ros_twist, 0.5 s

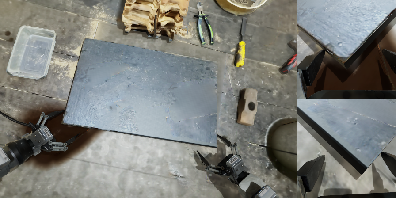R 331 -217 33, 58 58 -57, 76 -64 12, 93. L 304 267 32, 64 -51 -57, -68 -73 -12, 93. Camera 292 64 699, 22 -6 -97, 20 -97 10

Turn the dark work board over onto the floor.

right_twist: {linear: {x: 0.030, y: 0.014, z: 0.075}, angular: {x: -0.29, y: -0.03, z: -0.48}}
right_gripper: {position: 0.086}
left_twist: {linear: {x: 0.031, y: -0.010, z: 0.076}, angular: {x: 0.30, y: 0.01, z: 0.50}}
left_gripper: {position: 0.086}
